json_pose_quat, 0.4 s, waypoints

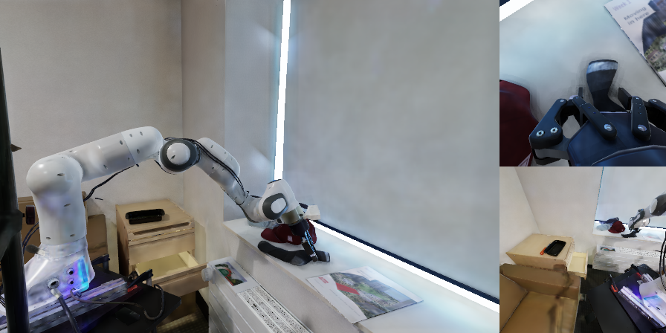R 584 -631 60, 14 -48 -86, -96 -26 0, 62. Camera -399 -800 540, 89 43 -13, 44 -90 2
{"arm": {"position": [0.584, -0.631, 0.060], "rotation": [0.157, 0.767, -0.587, 0.208], "gripper": 0.062}}

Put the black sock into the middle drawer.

{"arm": {"position": [0.581, -0.630, 0.061], "rotation": [0.157, 0.768, -0.586, 0.202], "gripper": 0.061}}
